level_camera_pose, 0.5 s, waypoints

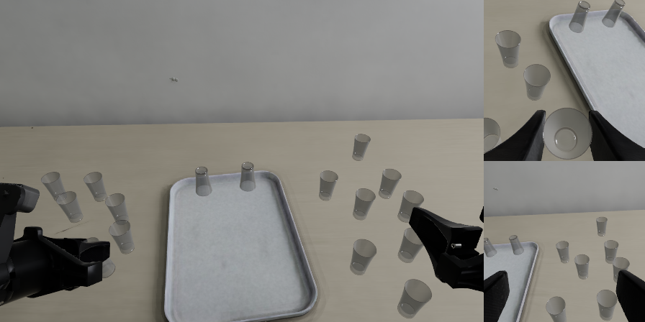R 223 264 229, -22 29 93, 97 15 19, 85. L -203 351 259, 36 61 71, 93 -21 -29, 32. Camera 462, -1 63 78, 100 2 0
R556566307478529593597515519085 L449588315536561571593479471032

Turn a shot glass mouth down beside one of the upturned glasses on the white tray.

R543568319466534588589541518072 L459578323543558570588457481028
